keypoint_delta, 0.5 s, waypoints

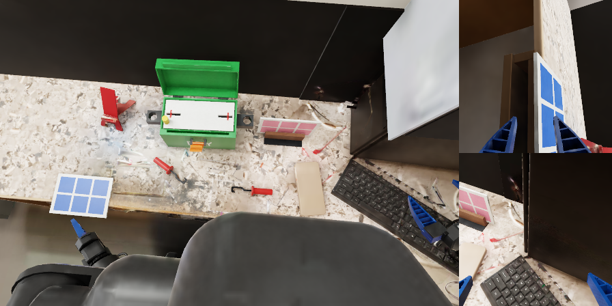R 440 646 81, -25 59 77, 94 -2 33, 102. L -441 902 26, -66 26 71, 3 -93 37, 33. Camera 914, 0 97 26, 100 0 0

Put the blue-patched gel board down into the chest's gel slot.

R500500500496500499504500501 L504511536499504497499496501
